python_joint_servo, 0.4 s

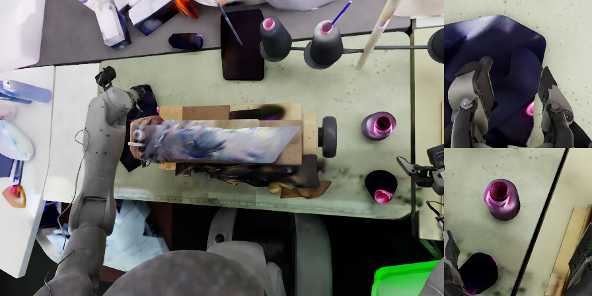R joints -105 -65 138 -114 -33 -45 65, 350 -452 195, 76 30 -58, 36 -93 0, 121. L joints 51 -62 -69 -68 56 39 -65, 545 413 64, 36 25 -90, 55 -84 -2, 45. Camera 305 -196 947, 5 30 -95, 2 -95 -30
right.servo_j([-1.829, -1.134, 2.401, -1.982, -0.569, -0.792, 1.127])
right.gripper.move(0.121)
left.servo_j([0.887, -1.088, -1.208, -1.178, 0.976, 0.675, -1.130])
left.gripper.move(0.045)

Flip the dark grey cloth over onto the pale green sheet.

left.servo_j([0.879, -1.116, -1.208, -1.123, 0.972, 0.656, -1.088])
